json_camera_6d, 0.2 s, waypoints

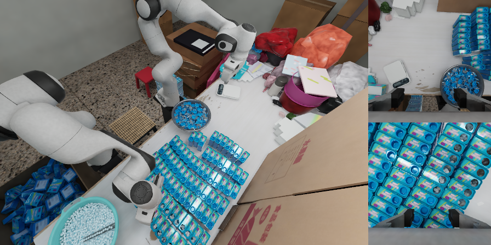R -137 374 694, 0 53 85, -24 82 -52, 57. L 282 -271 872, -2 54 84, -66 63 -42, 78. Camera 957, 0 -53 -85
{"right": {"position": [-0.137, 0.374, 0.694], "rotation": [0.971, 0.206, -0.125, -0.241, 0.820, -0.520], "gripper": 0.057}, "left": {"position": [0.282, -0.271, 0.872], "rotation": [0.752, 0.564, -0.341, -0.659, 0.626, -0.417], "gripper": 0.078}}

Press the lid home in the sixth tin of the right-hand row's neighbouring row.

{"right": {"position": [-0.139, 0.371, 0.689], "rotation": [0.971, 0.209, -0.119, -0.240, 0.822, -0.517], "gripper": 0.078}, "left": {"position": [0.281, -0.271, 0.873], "rotation": [0.752, 0.564, -0.341, -0.659, 0.626, -0.417], "gripper": 0.078}}
